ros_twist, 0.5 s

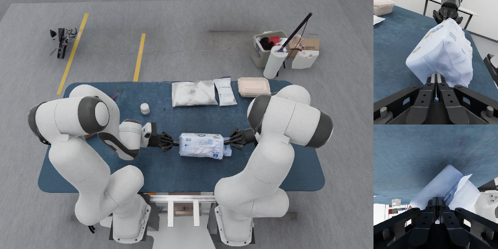R 327 -222 91, -7 88 -47, -100 -3 9, 1. L 317 43 84, 4 -92 -40, -95 -16 28, 1. Camera -161 -32 1160, 48 2 -88, 2 -100 -1

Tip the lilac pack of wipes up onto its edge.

right_twist: {linear: {x: 0.013, y: 0.002, z: 0.007}, angular: {x: 0.02, y: -0.63, z: 0.16}}
right_gripper: {position: 0.000}
left_twist: {linear: {x: 0.013, y: 0.000, z: 0.006}, angular: {x: 0.05, y: -0.63, z: -0.12}}
left_gripper: {position: 0.000}
